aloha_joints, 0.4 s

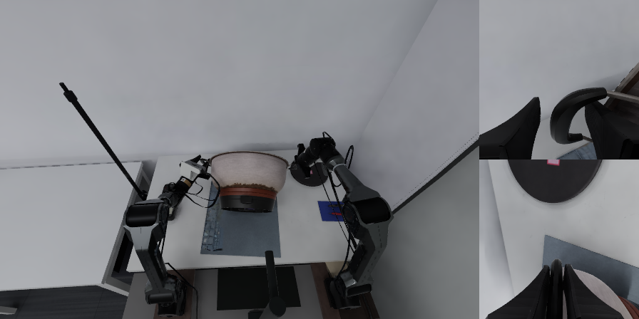R joints 9 107 -94 5 60 92, 445 -206 177, 36 14 -92, -93 -6 -37, 12. L joints 2 110 -51 37 -60 -20, 492 204 183, 88 -48 -1, -48 -88 -5, 42. Camera -122 44 891, 65 0 -76, -3 -100 -2
[0.030, 1.926, -0.893, 0.638, -1.056, -0.357, 0.48, 0.155, 1.869, -1.649, 0.092, 1.049, 1.599, 0.14]

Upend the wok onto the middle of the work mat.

[0.031, 1.937, -0.921, 0.663, -1.039, -0.377, 0.47, 0.155, 1.869, -1.649, 0.092, 1.049, 1.598, 0.00]
